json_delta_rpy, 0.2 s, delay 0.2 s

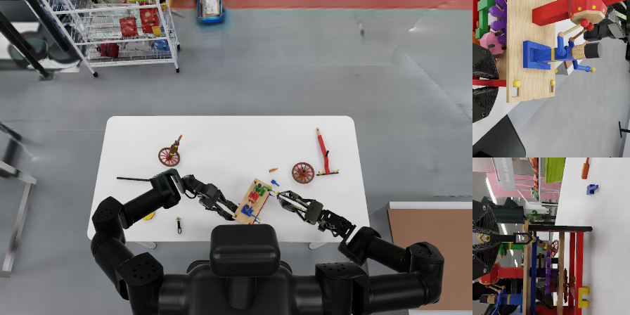R 350 -155 147, 49 85 -17, -87 50 -4, 8. L 284 17 62, -43 -75 -50, -87 49 0, 8. Camera 29 1 1346, 37 1 -93, 1 -100 -1

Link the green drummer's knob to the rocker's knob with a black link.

{"right": {"position": {"x": 1.0, "y": 2.5, "z": -0.6}, "grip": 0.00}, "left": {"grip": 0.00}}
